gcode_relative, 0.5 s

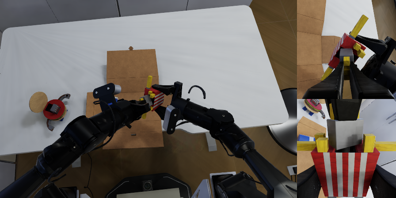R 286 -54 198, 56 77 -31, 67 -20 71, 60. L 245 -10 247, 49 -56 -66, -7 -79 61, 8. Camera 31 -22 854, 36 -2 -93, -7 -100 -1

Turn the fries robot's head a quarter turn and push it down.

T1 G91 G1 X0.0 Y0.0 Z0.0 A0.0 B0.0 C0.0 S19.9
T2 G91 G1 X-0.4 Y-0.2 Z0.4 A-16.8 B33.4 C29.2 S0.0
